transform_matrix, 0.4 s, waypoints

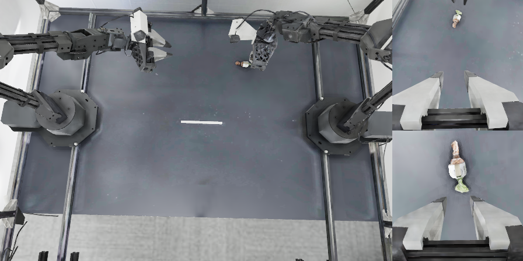R 228 -186 54, -2 4 -100, 98 -22 -3, 30. L 199 117 145, 13 -85 -50, -99 -15 -1, 27. Camera -226 18 899, 22 0 -98, 3 -100 1
right matrix: 0.220 0.975 -0.018 0.228 0.975 -0.219 0.041 -0.186 0.036 -0.027 -0.999 0.054; gripper: 0.030
left matrix: 0.070 -0.988 0.135 0.199 -0.498 -0.151 -0.854 0.117 0.864 -0.008 -0.503 0.145; gripper: 0.027

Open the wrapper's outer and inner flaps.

right matrix: 0.219 0.976 -0.007 0.230 0.976 -0.219 0.012 -0.164 0.010 -0.010 -1.000 0.050
left matrix: 0.079 -0.988 0.131 0.198 -0.502 -0.153 -0.851 0.117 0.861 0.002 -0.508 0.141; gripper: 0.028
